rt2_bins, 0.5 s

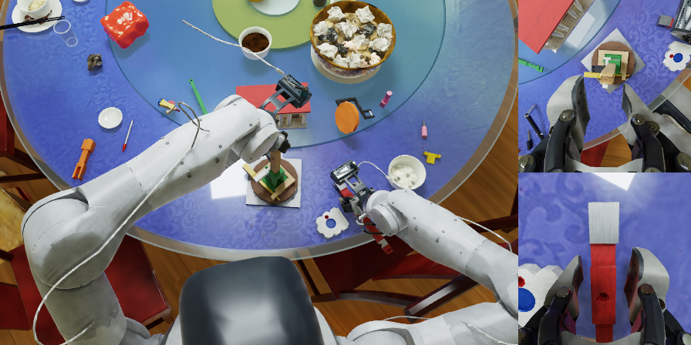R 416 -264 18, 43 27 -86, 54 -84 1, 44. L 464 -52 313, 39 -27 -88, -68 -73 -7, 34. Camera 58 -22 1139, 36 1 -93, 1 -100 -1

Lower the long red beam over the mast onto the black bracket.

0 130 128 127 128 127 128 255 128 128 128 128 128 128 184
